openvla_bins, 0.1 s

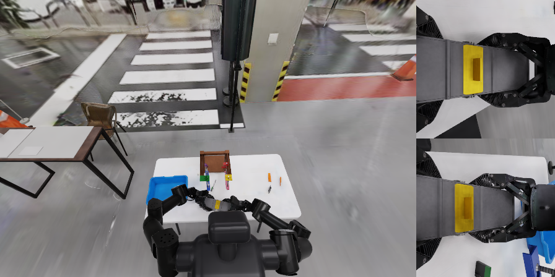R 103 535 1316, -74 27 61, 24 -74 63, 72. L 37 528 1334, 71 57 41, -24 74 -62, 72. Camera 1376, -3 -65 -76

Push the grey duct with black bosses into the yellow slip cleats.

128 128 128 128 128 128 175 126 127 129 128 127 128 174
